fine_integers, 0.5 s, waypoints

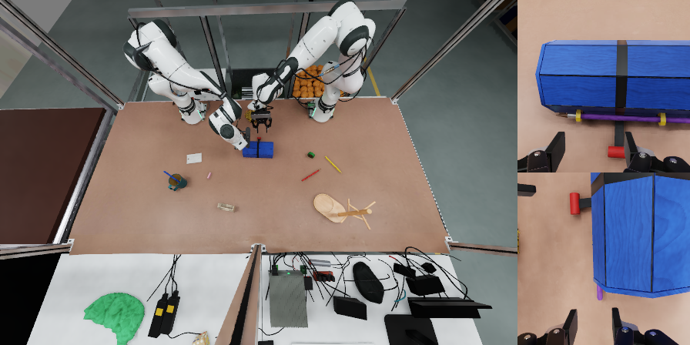R 284 -123 105, -42 2 -91, 90 -5 -42, 37. L 218 42 109, 49 4 -87, -1 -100 -5, 60. Camera 859 38 1039, -33 -2 -94, 0 100 -2
28440,-12324,10516,-20261,-19213,4239,3746,21751,4164,10874,-29925,394,-7845,6037

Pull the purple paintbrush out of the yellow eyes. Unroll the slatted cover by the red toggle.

28414,-12073,10260,-20192,-19252,4278,3763,17985,2459,8920,-30359,758,-8267,6067
